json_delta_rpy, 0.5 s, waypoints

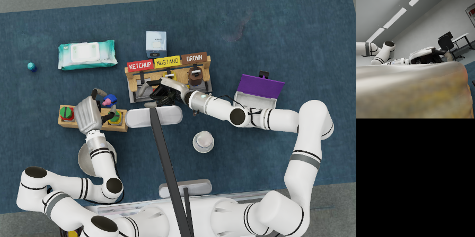R 380 95 247, -17 93 31, 80 31 -51, 41, tips -19 92 123, -34 132 145, -32 81 87, -42 81 67, -56 83 54. L 403 210 187, 49 -63 -61, 85 49 19, 35, tips -3 93 122, 13 128 146, 18 80 84, 35 78 77, 50 82 63. Camera 63 27 1569, 18 -2 -98, -11 -99 0

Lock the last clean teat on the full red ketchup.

{"right": {"position": {"x": 0.0, "y": 0.1, "z": 0.1}, "rotation": {"roll": -0.1, "pitch": 0.0, "yaw": 0.1}, "grip": 0.46, "thumb": {"thumb_x": 0.2, "thumb_y": 0.6, "thumb_z": -0.8}, "index": {"index_x": 0.0, "index_y": -0.1, "index_z": 0.0}}, "left": {"position": {"x": 0.6, "y": 46.0, "z": -18.0}, "rotation": {"roll": 16.1, "pitch": 14.4, "yaw": 5.9}, "grip": 0.00, "thumb": {"thumb_x": 0.1, "thumb_y": -0.5, "thumb_z": 0.7}, "index": {"index_x": 0.0, "index_y": 0.4, "index_z": 0.1}}}
